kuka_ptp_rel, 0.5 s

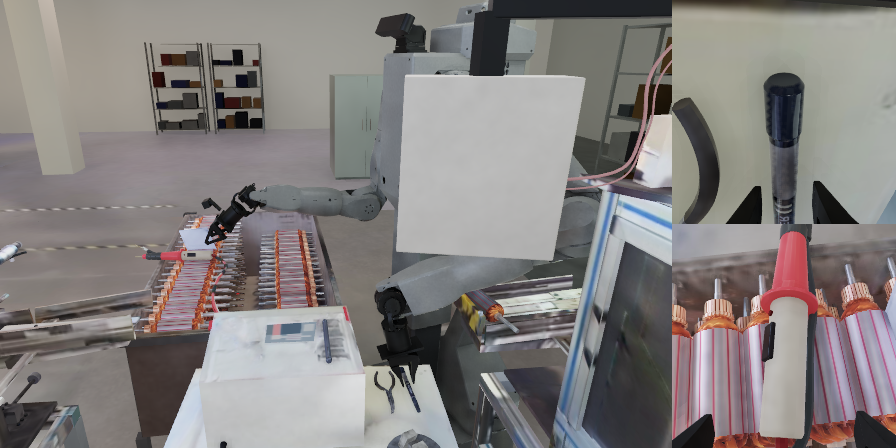R joints -10 -5 2 91 -29 -50 -33, 687 -284 164, 69 -22 -69, -32 -95 -2, 67. L joints -11 62 -28 -102 -44 16 76, 302 452 18, -17 22 -96, -96 20 22, 24. Camera 765 1237 747, -32 -88 -34, -94 34 0

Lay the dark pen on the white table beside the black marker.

R: GRIP(68.1)
L: PTP_REL {A1 -1.07, A2 2.31, A3 1.38, A4 -3.23, A5 1.57, A6 1.17, A7 0.89}
L: GRIP(24.3)
